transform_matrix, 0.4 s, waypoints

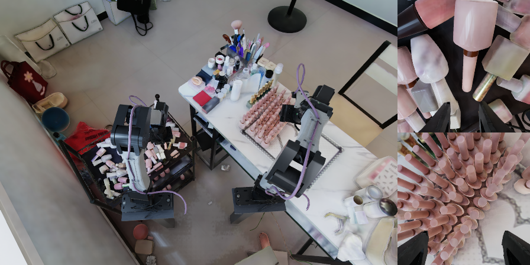R 288 -371 276, 53 3 -85, -16 -98 -13, 64. L 297 177 66, 2 1 -100, 18 -98 -1, 24. Camera -176 21 1067, 46 -2 -89, -6 -100 -1
right matrix: 0.832 -0.165 0.530 0.288 -0.211 -0.977 0.027 -0.371 0.513 -0.134 -0.848 0.276; gripper: 0.064
left matrix: 0.983 0.183 0.015 0.297 0.183 -0.983 0.015 0.177 0.018 -0.012 -1.000 0.066; gripper: 0.024

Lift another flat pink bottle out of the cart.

right matrix: 0.828 -0.157 0.539 0.289 -0.210 -0.977 0.039 -0.368 0.520 -0.145 -0.842 0.276
left matrix: 0.973 0.113 0.203 0.323 0.113 -0.993 0.012 0.178 0.203 0.011 -0.979 0.066; gripper: 0.025
